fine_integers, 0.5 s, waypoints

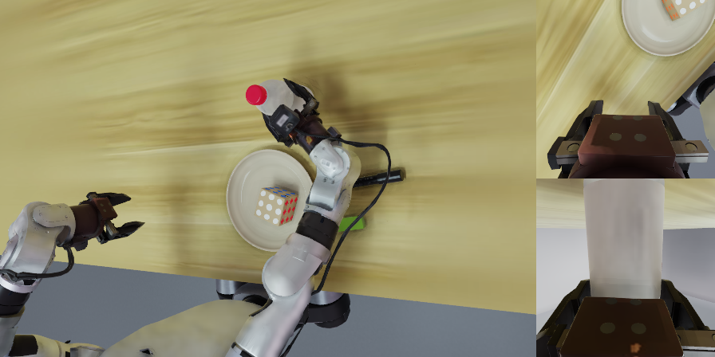R 440 -140 88, 72 68 -17, -68 73 1, 58. L 259 75 225, -1 -1 -100, -81 -59 1, 48. Camera 345 -513 785, -5 50 -87, -6 -87 -49
44001,-13996,8813,-6449,16558,5608,5795,25936,7536,22483,27947,-14130,-78,4791

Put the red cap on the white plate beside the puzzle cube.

44063,-14156,11297,-6542,16567,5610,3475,25999,7661,22561,27980,-14124,-66,4668
